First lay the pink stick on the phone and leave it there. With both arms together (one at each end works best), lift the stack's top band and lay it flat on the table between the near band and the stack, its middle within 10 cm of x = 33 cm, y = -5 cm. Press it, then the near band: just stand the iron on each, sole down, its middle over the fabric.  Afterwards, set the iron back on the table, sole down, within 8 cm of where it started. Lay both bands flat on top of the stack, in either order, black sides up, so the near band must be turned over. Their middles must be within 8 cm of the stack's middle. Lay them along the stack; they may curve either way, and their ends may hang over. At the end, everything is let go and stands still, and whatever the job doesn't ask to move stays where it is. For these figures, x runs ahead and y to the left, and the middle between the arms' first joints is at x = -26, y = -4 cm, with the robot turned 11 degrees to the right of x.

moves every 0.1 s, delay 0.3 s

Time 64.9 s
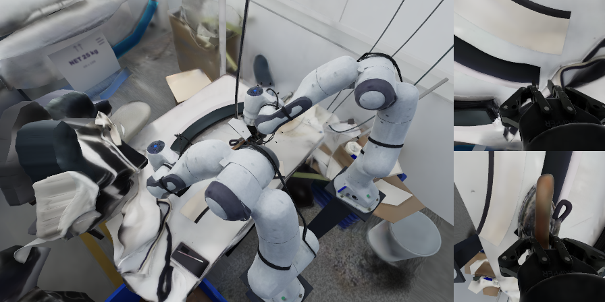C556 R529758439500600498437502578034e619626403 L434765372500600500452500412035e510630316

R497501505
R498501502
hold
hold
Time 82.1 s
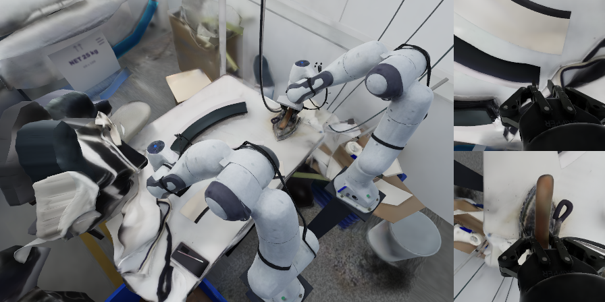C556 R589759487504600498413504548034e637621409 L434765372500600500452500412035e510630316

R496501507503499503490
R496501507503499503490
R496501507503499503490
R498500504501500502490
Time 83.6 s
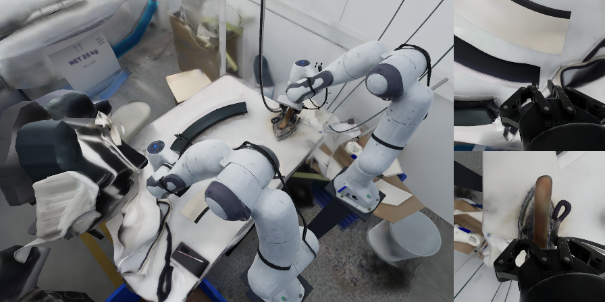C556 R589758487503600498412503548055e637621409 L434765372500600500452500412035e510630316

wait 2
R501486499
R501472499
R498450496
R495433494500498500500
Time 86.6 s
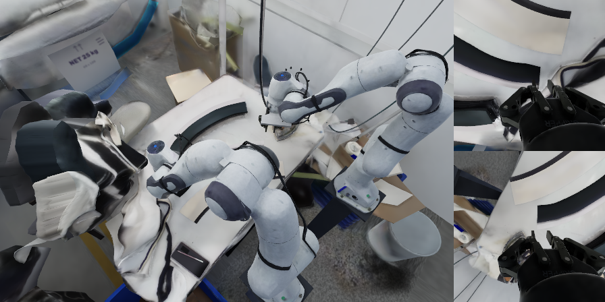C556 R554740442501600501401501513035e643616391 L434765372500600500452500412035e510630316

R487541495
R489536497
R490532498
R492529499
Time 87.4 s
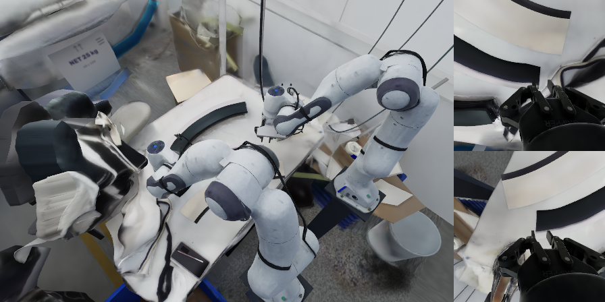C556 R551758439501600499401501512035e632619397 L434765372500600500452500412035e510630316

R494519499
R494519499
R494517499
R495514499
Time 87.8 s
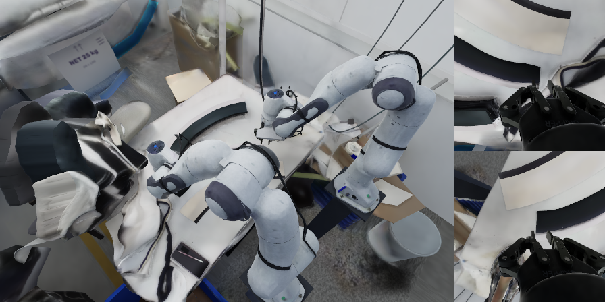C556 R551761439501600499401501512035e630620398 L434765372500600500452500412035e510630316

R495511499
R495509499
R495509499
R495509499
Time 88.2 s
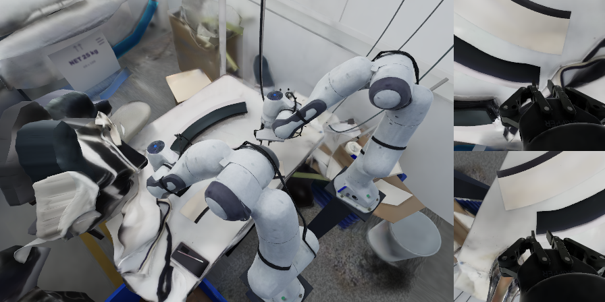C556 R551764439501600499401501512035e628621399 L434765372500600500452500412035e510630316

R496508500
R498506501
R499503502
R499500502
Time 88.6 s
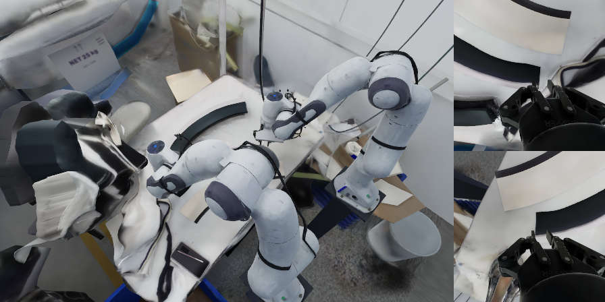C556 R550765438500600499401501512035e628621399 L434765372500600500452500412035e510630316

R499499502
R499498501
R499498501
R499498501
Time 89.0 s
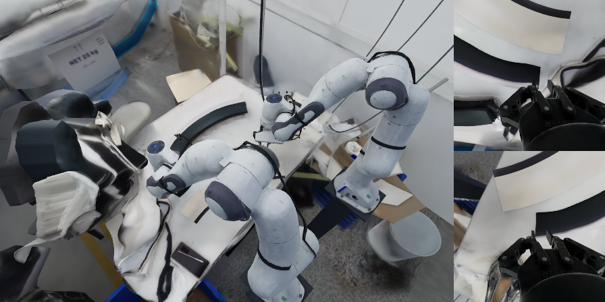C556 R550767438501600500401501512035e626622400 L434765372500600500452500412035e510630316

hold
hold
hold
hold
hold
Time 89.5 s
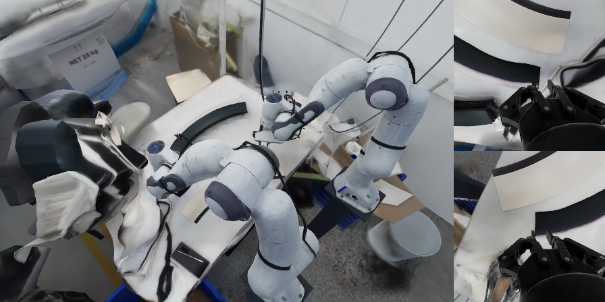C556 R549766438500600500401500512035e626622400 L434765372500600500452500412035e510631316

R501510501500499500500 L497512502
R501519502 L495522503500501500500
R501525503 L493529504
R500527504500498500500 L491531505
R499525503 L491529506501501500500
R498521503 L491524507
R497517503 L492519507
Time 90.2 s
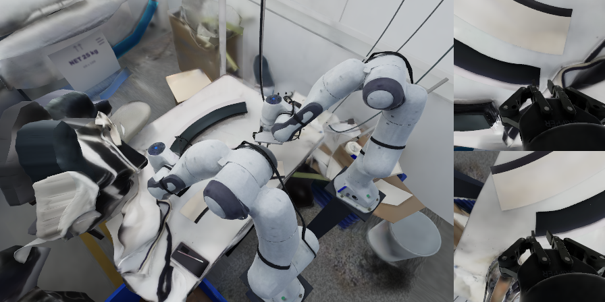C556 R550769439501600500401501512035e624623401 L434769372501600499452499413035e509632317

R497514504 L493515507
R497511503 L495512506
R497511503 L496511506
R497511502 L496512505
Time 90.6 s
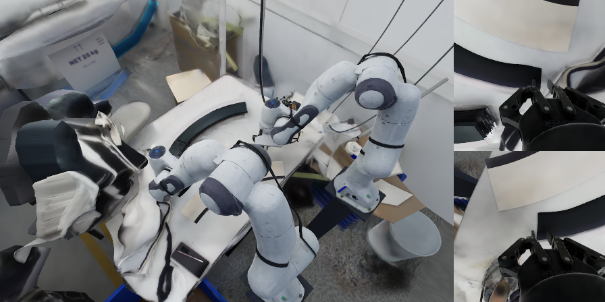C556 R550775439501600500401501511035e621625404 L432776372501600498451499413035e506636321

R498512502 L496513505
R498510502 L496511505
R498508502 L497508505
R498505502 L497506505
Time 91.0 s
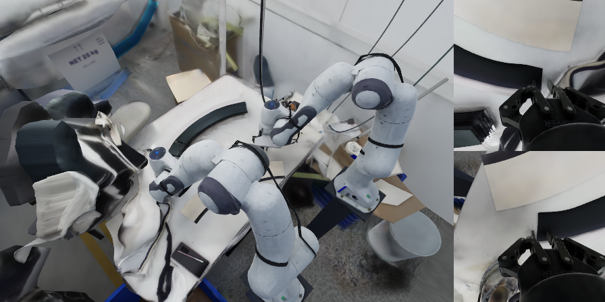C556 R550778439501600500401501511035e619627405 L432778372501600498451499413035e505637322

R498503502 L497505505
R498503502 L497505505
R498503502 L497505505
R498503501500498501465 L497505504501500500465
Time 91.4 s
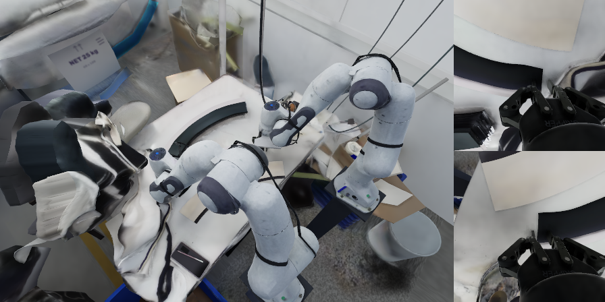C556 R550779439501600500401501511035e618627405 L432779372501600498450499413035e504638322

R499503501500498501465 L498505503501500500465
R500502501500499501466 L499505501500500500467
R502503499500499500483 L499506498500500500482
R502503498500500500492 L501506498499500500492
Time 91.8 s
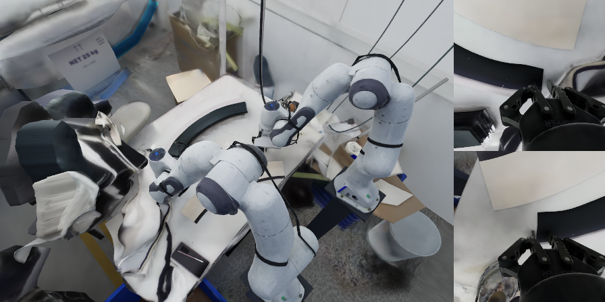C556 R549779440500600500401500511026e618628405 L432779374501600500451500413026e504638322

R502503498500500500492 L501506498499500500492
R502503498500500500492 L501506498499500500492
R502503498 L501506498
R502503498 L501506498
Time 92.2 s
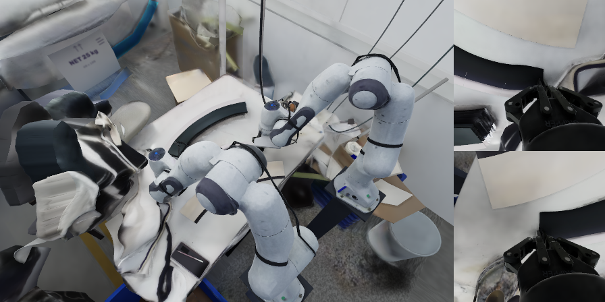C556 R549779440500600500400500510009e617628406 L431779374500600500451501413009e504638322

R502503498 L501506498
R502503498 L501506498
R502503498 L501506498
R502503498 L501506498
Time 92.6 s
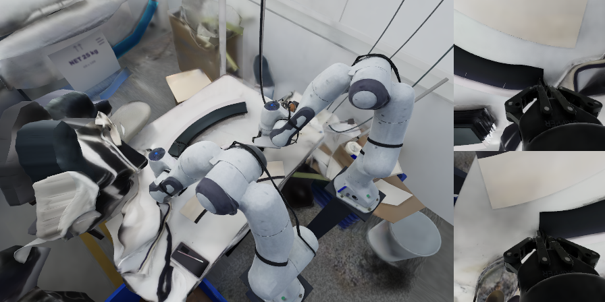C556 R549779440500600501400500510009e618628406 L431779374500600500451501413009e504638322

R502503498 L501506498
R502503498 L501506498
R502503498 L501506498
R502503498 L501506498
R502503498 L501506498
R502503498 L501506498
R502489500 L500492500
R501475502 L500478503
R499452506 L499455506
R498430509 L500433509
R497414514 L502416511
R500428510 L504429505
R501429511499500500492 L505429504497499501492
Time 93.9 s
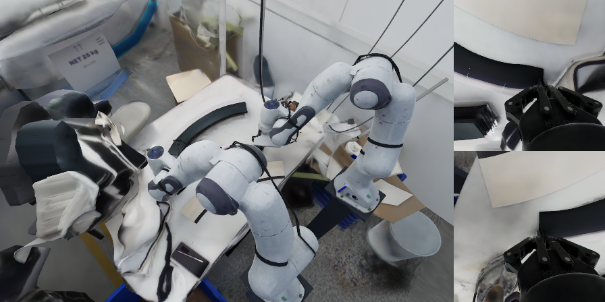C556 R548776441500600501400500509009e619626404 L430776376500600501450501413009e504637321

R500447519498499500492 L504447506496497501492
R496459529497498500492 L503459511495496502492
R492467537497498500492 L501468516495495502492
R493477528497499500492 L501478510495495502492
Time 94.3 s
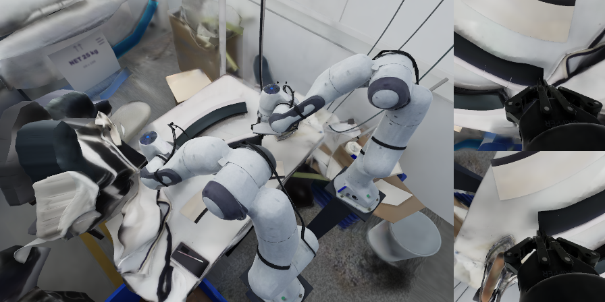C556 R546756446500600502400500508009e629621400 L429757382502600504450504414009e509632317

R490486529497499500492 L499485511495495502492
R486492531497498499492 L497491513494494502492
R484494537497497499492 L495494518494494502492
R486495531496498499492 L495496515494494502492
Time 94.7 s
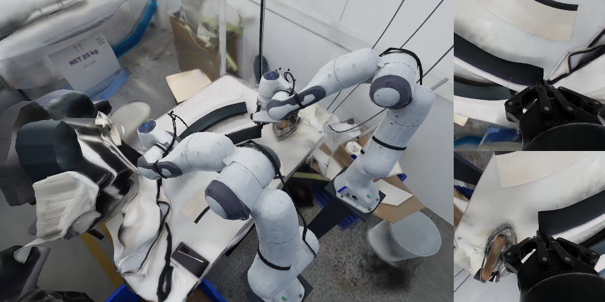C556 R544748457500600503400499505009e630621401 L430748388502600505452505413009e511631317

R485495534496498500492 L495496518494494502492
R484494536496498500492 L495496519494494502492
R482492540497497500492 L495494522495494502492
R485491532497498500492 L495494517495495502492
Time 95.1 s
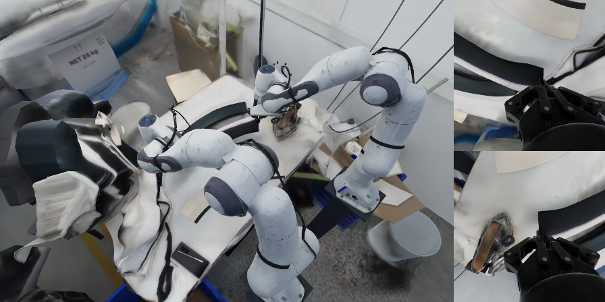C556 R541748467500600503400500501009e626624405 L429748394502600504455505411009e510633319

R484491533497498501492 L495494518495494502492
R483491535496498501492 L495493519495493502492
R482490540496497501492 L496493523495493502492
R484490532496498501492 L497493518496494502492
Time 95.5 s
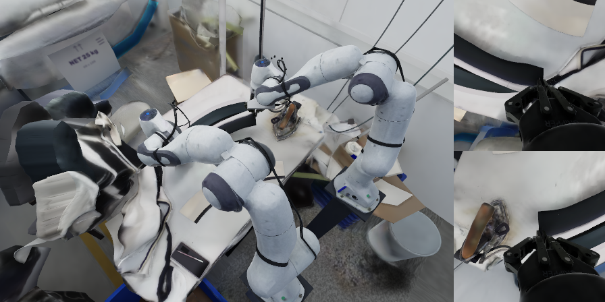C556 R538748478501600503400501497009e621628411 L428748401502600504458504409009e508636324

R483491534496498501492 L496493520496494502492
R482492535496498501492 L496493521496494502492
R480490540497497501492 L495493524495493501492
R483490532497498501492 L496493519496494501492
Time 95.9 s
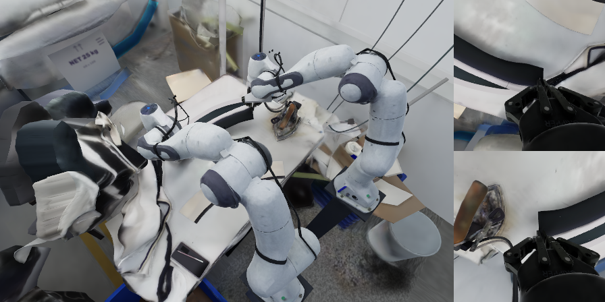C556 R534748489501600503400501494009e617633417 L428748408502600504462504408009e507640327

R483495534497498501492 L495498521496494502492
R483500535496498501492 L495504522496493502492
R482503538496498501492 L496507524496493502492
R484501531496498502492 L497505519496494501492
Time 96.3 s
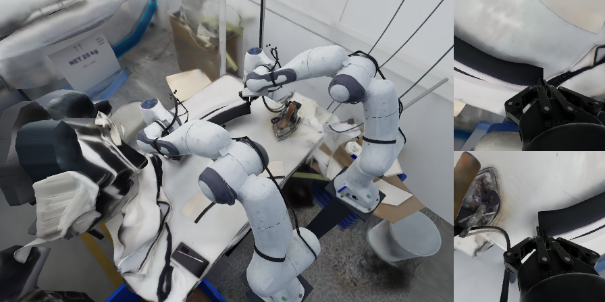C556 R531749500501600503400502490009e612639423 L427748414502600503465504407009e505645331

R487507522497499502492 L496510514496495501492
R490510512497500502492 L496513509497496501492
R492511505497501502492 L496515505497496502492
R493508504497501502492 L497513504497496502492
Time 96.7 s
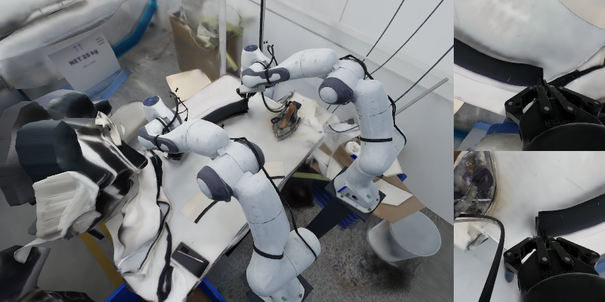C556 R528752510502600503401502487009e608648429 L426752421502600503468503405009e503651335

R493504504497501503492 L497509504498496502492
R493501504498501503492 L497505504499496502492
R493499504498501504492 L497503504499497502492
R493498503498501504492 L498502503499497502492
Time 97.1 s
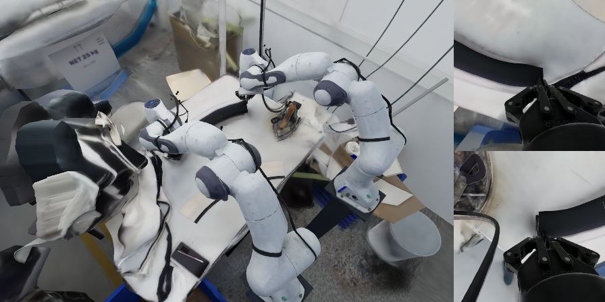C556 R527759512503600502401503487009e606653432 L426758422502600501468502405009e501655337

R493497502498501504492 L498501503499497502492
R493497502498501503492 L498502503499497502492
R493497502498501503492 L498501503499496502492
R493496501498501503492 L498498503499496502492
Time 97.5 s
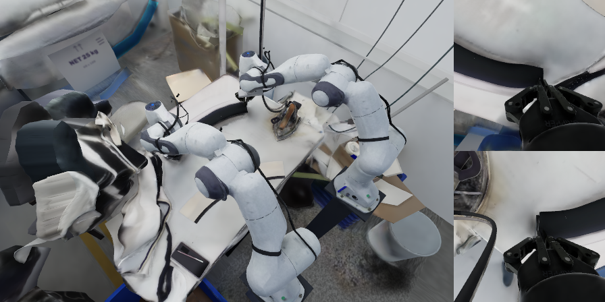C556 R527763513503600502401503486009e605655433 L425762422502600501468501405009e501658338

R494496501498501503492 L498496503499496502492
R494496501498502503492 L498493503499497502492
R494496501498502503492 L498493503499497502492
R494496501498502503492 L498493502499497502492
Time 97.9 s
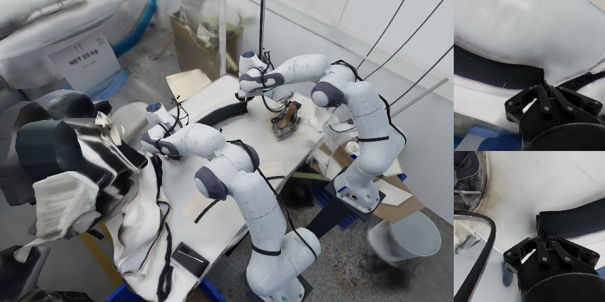C556 R527763513503600502401503486009e605656433 L425764422502600500468501405009e500659339

R494496501498502503492 L498493502499497502492
R495496501499501503492 L499494501499497502492
R496496500 L499495500
R497496500 L500497499
R497496499 L500498498
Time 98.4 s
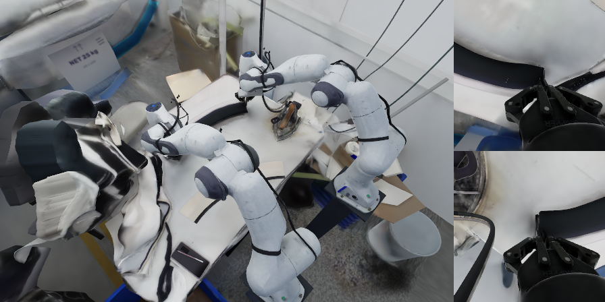C556 R526763513502600501401502487009e605656433 L425764423502600501470501405009e500659339

R498496498 L500499497
R498497498 L500499497
R499498498 L500499497
R500498498 L501499497
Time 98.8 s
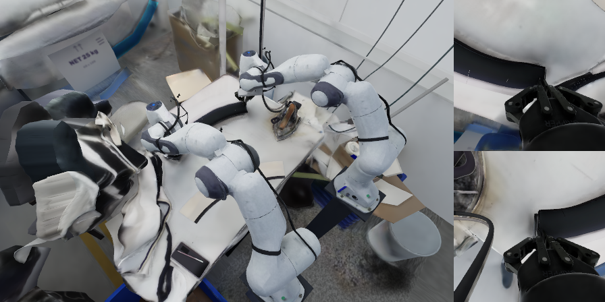C556 R526763514500600501401501488009e605656433 L425763424501600501471501404009e501659339

R500498498 L501499498
R501499498 L501499498
R501499499
R501498499
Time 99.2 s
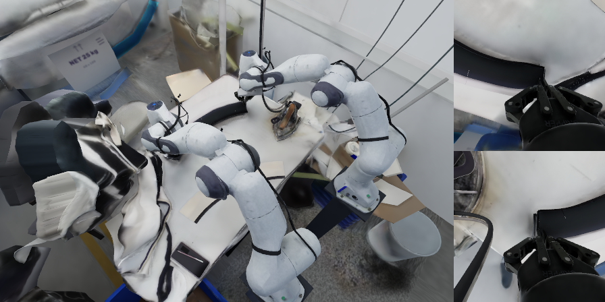C556 R525763514500600500401500488009e605656433 L425763423500600500471500404009e501659339

R501499499
R501499499
R501499499
R501499499
R501499499
R501499499
R501499499
R501500499
R502500499
R502500498
R502500498
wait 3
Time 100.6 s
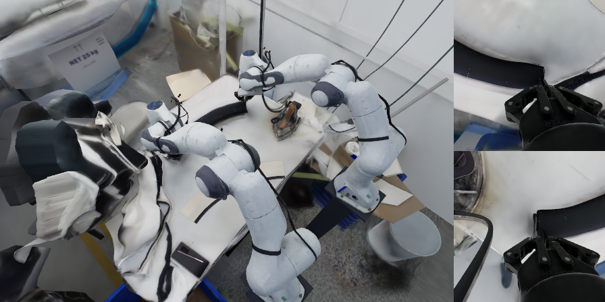C556 R525762514500600500401500487009e605656433 L425762423500600500471500404009e501659339

hold
hold
hold
hold
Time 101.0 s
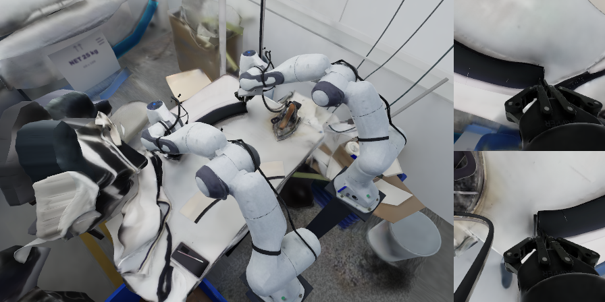C556 R526762513500600500401500487009e605656433 L425762423500600499471500404009e501659339

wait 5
R499500501500500500519 L500501501501500500518
R499500501500500500519 L500501501501500500518
R499500501500500500519 L500500501501500500518
R500500501500500500508 L499500501501500500508
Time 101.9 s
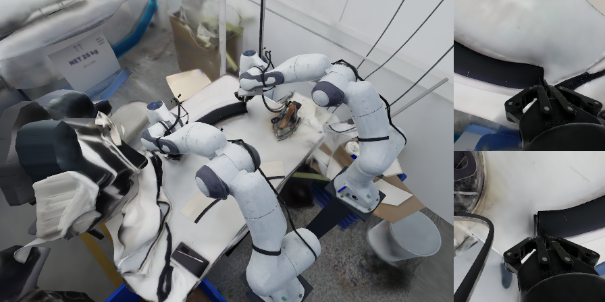C556 R526762513500600500401500487009e605655433 L425762423500600499471499404009e501658339

hold
hold
hold
hold
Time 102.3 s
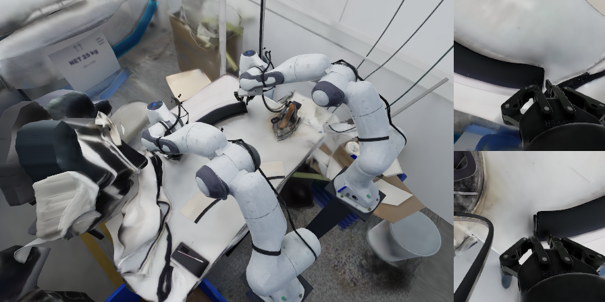C556 R525762513500600500401500487027e605655433 L425762423500600499471500404026e501658339

hold
hold
hold
R499486498 L501487500
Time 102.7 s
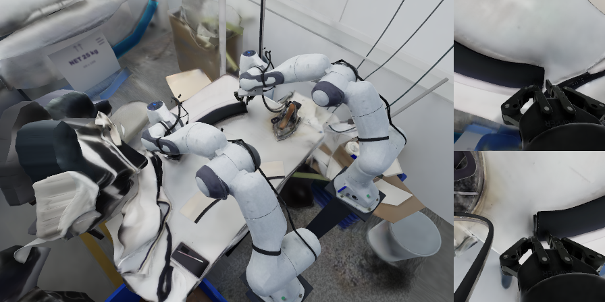C556 R525762513500600500401500487027e605655433 L425763423500600500471500404026e501658339

R499472494 L501474499
R502463483 L505470487500502499509
R507460470 L509471474499503499509
R512462459 L512475462498504498508
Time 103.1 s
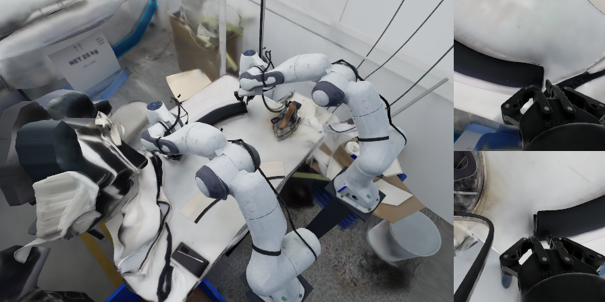C556 R525761513500600500401500487027e606655433 L424762423500600500471500404026e501657339

R513474462 L511484465498504498500
R517484457498501498500 L511492462498505499500
R520492453499502498500 L511499460498506500500
R522496449499503498500 L511503456498506501500
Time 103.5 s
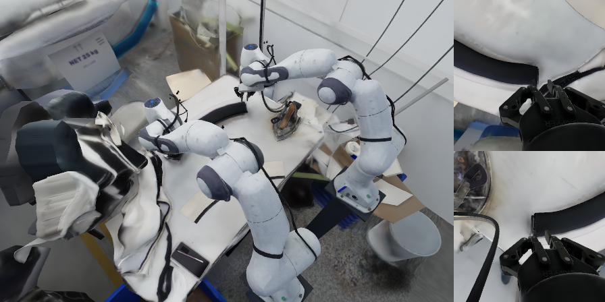C556 R525750509498600501401498486027e609648429 L426753418501600501470501405035e503650335

R519497456500503499500 L509503462498505501500
R520495455501503499500 L509501460499505501500
R520494454501503499500 L509499459499506501500
R522494450501503499500 L509499454499506501500
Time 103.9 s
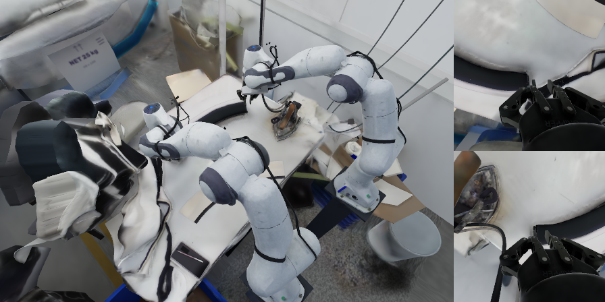C556 R529747498499600499401499485027e613639423 L429753408502600500467501406035e506642329

R519495458 L506499461499505501500
R520495457 L507498460499505501500
R521495456502503500500 L507498459499506501500
R523496453502503500500 L507499456499507501500
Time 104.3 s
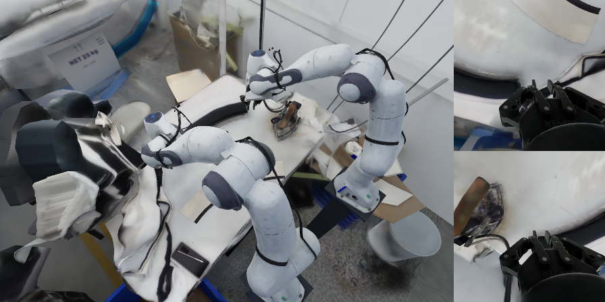C556 R533746486500600499401500485027e617632416 L432754397503600500463501407035e509636324

R520496460502503499500 L505498463499506501500
R521496458502503499500 L505498461499505501500
R521497458502503499500 L506498460499505501500
R523498454502503500500 L506498456499506501500
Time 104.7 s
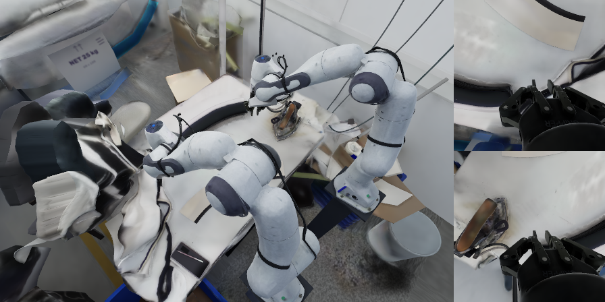C556 R538745474500600499401499486027e623626410 L435754387503600500459501409035e511631318

R520499462502502500500 L504498463499505501500
R522499461502502500508 L505497462499505501500
R522500459502503500508 L505497461499505502500
R524501455502504500508 L506497457499506502500
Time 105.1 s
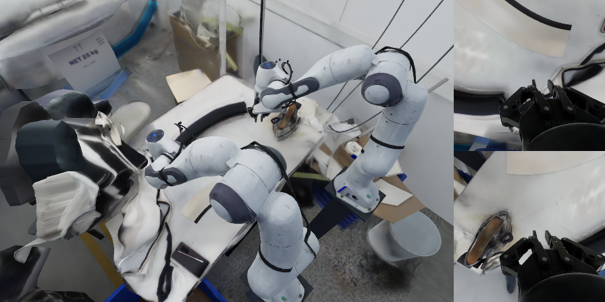C556 R543745463500600498401500487027e628622404 L438755376504600499456501410035e514627313

R520500462502503500500 L504497463500505501500
R521501461502503500500 L505500463500505501500
R522502460502504500500 L505503463500505501500
R523504456502504500500 L506507460500505501500
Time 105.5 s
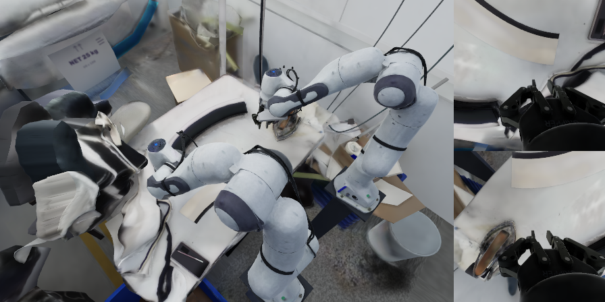C556 R548746452500600498401500488035e634619398 L441756365504600498453500412035e517624307

R520503463502504500500 L504506467500504501500
R521503462502504500500 L505512469500503502500
R522503461502504501500 L505517472500503502500
R523504457502504501500 L506522471499503502500
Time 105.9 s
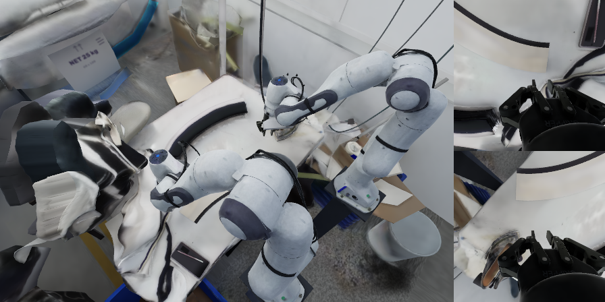C556 R554748441501600498401501489035e639617393 L444759355505600498450501414035e519622303

R519503463502504501500 L504519476
R521507463501504501500 L499510484
R523511464501505502500 L494503491
R525515464501505502500 L490498496
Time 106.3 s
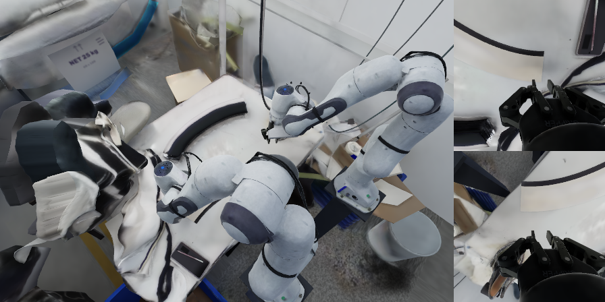C556 R559751431501600499400501491035e644615389 L448765347504600499448501414035e519621301

R521513469501504501500 L489497497
R518515479501503501500 L489497497
R514515488501503501500 L489497497
R512516493501503502500 L490497498
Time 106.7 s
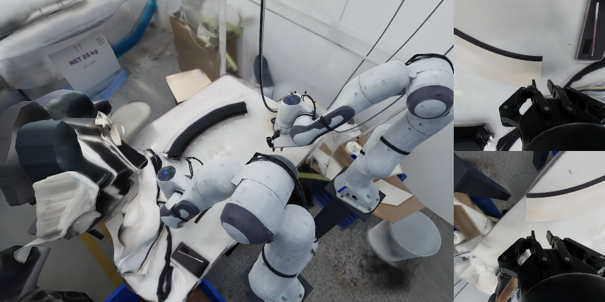C556 R565755421501600499400501493035e648615385 L450767345504600498448501415035e519621301

R510516495501503501500 L492497499
R508515496500503501500 L494498501
R506514497 L497499501
R504513498
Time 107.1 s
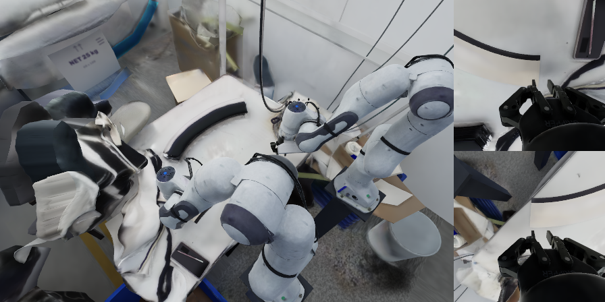C556 R570760418501600500400501493035e648615385 L449767344503600498447500415035e519621301

R503513499
R503513499
R504514499
R503512500
